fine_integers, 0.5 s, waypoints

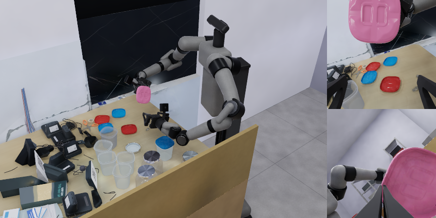R 373 -54 342, -7 87 49, 60 42 -68, 1. L 392 75 250, 19 -98 -2, -94 -18 -30, 90. Camera 846 1494 1302, -29 -77 -56, -94 35 0
37263,-5424,34226,-10034,-3969,-5439,149,39185,7471,25037,12298,-13730,15493,8962

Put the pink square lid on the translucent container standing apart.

37260,-5427,34230,-10035,-3973,-5437,0,40215,2734,28792,9941,-12636,16902,9000
